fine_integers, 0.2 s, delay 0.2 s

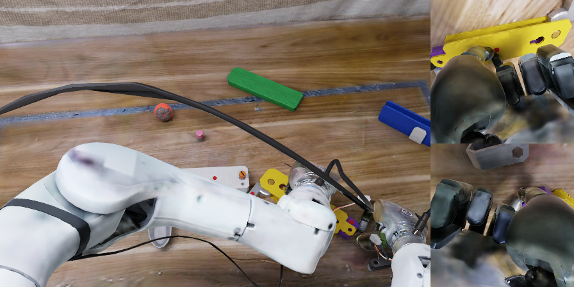R 382 -301 8, 24 24 -94, -71 71 0, 0, tips -3 -155 237, -5 -159 236, 5 -144 145, 30 -140 147, 46 -147 132. L 436 -231 24, 1 -1 -100, 98 -19 1, 0, tips -39 160 225, -40 168 225, -22 150 141, 1 149 140, 15 160 128. Camera 29 42 881, 57 -9 -82, -15 -99 0
38208,-30055,836,-10780,26053,1874,0,-300,-15472,23668,-509,-15897,23619,471,-14395,14534,2980,-13956,14666,4641,-14710,13248,43628,-23145,2367,24168,19907,-3,0,-3862,15995,22507,-3959,16786,22509,-2176,14975,14149,90,14898,14034,1518,15987,12813

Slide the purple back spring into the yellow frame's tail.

37332,-30949,1717,-10649,25920,1913,0,-308,-15454,23681,-508,-15894,23617,471,-14396,14534,2980,-13956,14666,4632,-14728,13236,43384,-23555,2864,24236,19838,-113,0,-3870,15977,22521,-3961,16791,22511,-2177,14976,14148,90,14898,14034,1517,15990,12811
